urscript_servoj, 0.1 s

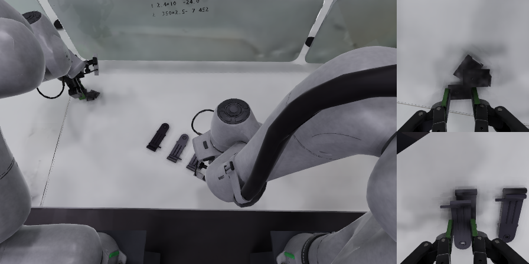R joints 42 6 -1 -161 2 167 -112, 278 -65 29, -1 0 -100, 45 90 0, 30. L joints 3 32 10 -118 -11 150 98, 566 452 14, 0 0 -100, -96 -28 0, 37. Camera 3 2 849, 43 1 -90, 0 -100 -1
servoj([0.7405, 0.1040, -0.0254, -2.8153, 0.0293, 2.9093, -1.9571]) # right
rq_move(172) # right
servoj([0.0604, 0.5638, 0.1824, -2.0669, -0.1942, 2.6144, 1.7078]) # left
rq_move(150) # left

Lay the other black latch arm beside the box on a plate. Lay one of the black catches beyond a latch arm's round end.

servoj([0.7582, 0.1284, -0.0302, -2.7958, 0.0133, 2.9168, -1.9209]) # right
rq_move(255) # right
rq_move(254) # left
